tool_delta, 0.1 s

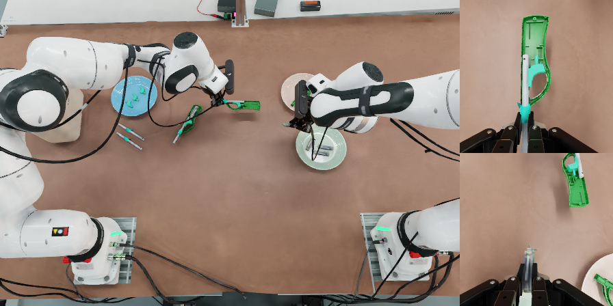R 216 927 431, -40 91 2, 9 2 100, 13. L -56 964 550, 24 97 0, 0 0 -100, 12. Camera 1050, -2 95 32, 100 2 0

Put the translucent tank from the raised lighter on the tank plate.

R462473483496499503487 L500500500500500500488
